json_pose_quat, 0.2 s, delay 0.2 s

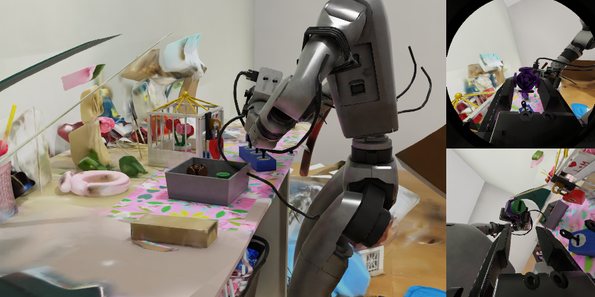R 151 -83 147, 36 89 27, 44 9 -89, 39. L 178 -27 186, 12 -96 24, -95 -18 -26, 37. Camera -66 1226 368, 26 -94 -24, -96 -26 0
{"right": {"position": [0.151, -0.083, 0.147], "rotation": [0.738, -0.606, 0.001, -0.298], "gripper": 0.039}, "left": {"position": [0.178, -0.027, 0.186], "rotation": [0.436, 0.401, -0.467, 0.656], "gripper": 0.037}}

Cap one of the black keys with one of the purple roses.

{"right": {"position": [0.141, -0.084, 0.111], "rotation": [0.561, -0.682, -0.132, -0.450], "gripper": 0.044}, "left": {"position": [0.175, -0.029, 0.157], "rotation": [0.350, 0.596, -0.489, 0.531], "gripper": 0.030}}
